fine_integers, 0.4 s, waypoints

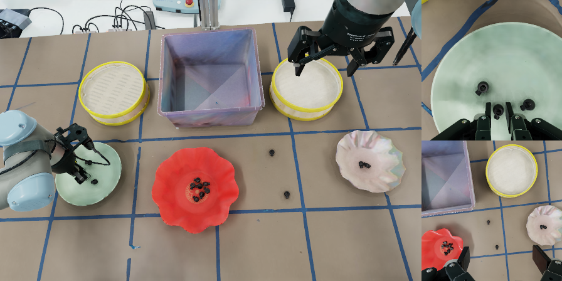R 505 -217 368, 8 0 -100, -9 -100 -1, 89. L 440 397 21, 0 0 -100, -71 -71 0, 23. Camera 187 -18 791, 41 3 -91, -3 -100 -5
50517,-21729,36813,-31321,1395,-1225,8940,44026,39707,2150,-29016,12006,30,2286

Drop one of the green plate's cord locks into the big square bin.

50517,-21729,36815,-31320,1395,-1225,8940,45042,37973,5087,-29016,12007,27,0
